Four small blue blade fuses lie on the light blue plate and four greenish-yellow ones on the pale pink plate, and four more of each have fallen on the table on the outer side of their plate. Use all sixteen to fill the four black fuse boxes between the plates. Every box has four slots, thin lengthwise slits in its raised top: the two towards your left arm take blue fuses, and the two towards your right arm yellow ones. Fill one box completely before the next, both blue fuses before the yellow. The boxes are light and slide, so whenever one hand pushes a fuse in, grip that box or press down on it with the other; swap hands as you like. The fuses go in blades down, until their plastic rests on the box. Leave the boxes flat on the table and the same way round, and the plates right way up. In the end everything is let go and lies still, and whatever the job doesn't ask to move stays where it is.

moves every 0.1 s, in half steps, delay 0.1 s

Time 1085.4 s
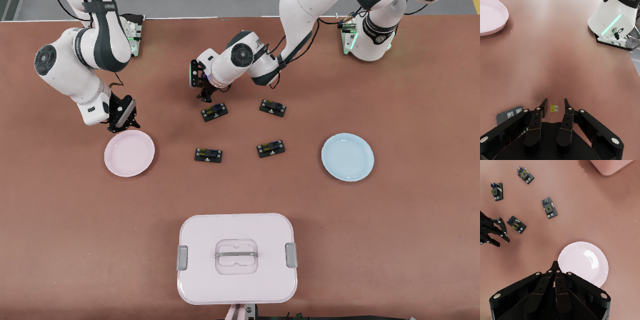C570 R411727364527596502452515414000e392595462 L455754415450584522501475597040e576629422

L507434505
L512430506
L516430507
L518450506
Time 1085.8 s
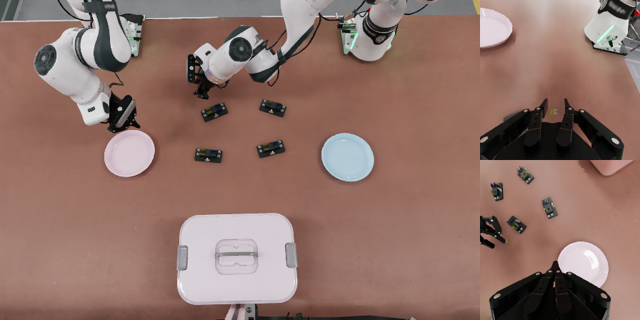C570 R411727364527596502452515414000e392595462 L453747415449583522502476597040e577626423

L522468507
L525484509
L525492511
L523494511
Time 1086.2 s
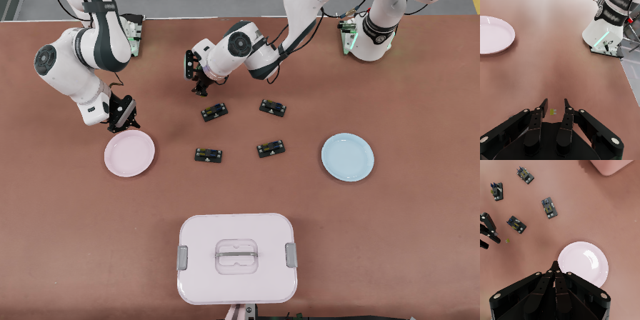C570 R411727364527596502452515414000e392595462 L453743415449583522502476597040e579623425

L521492510
L518490508
L518490508
L518490508
L518490508
L518490508
L518490508
L516490507
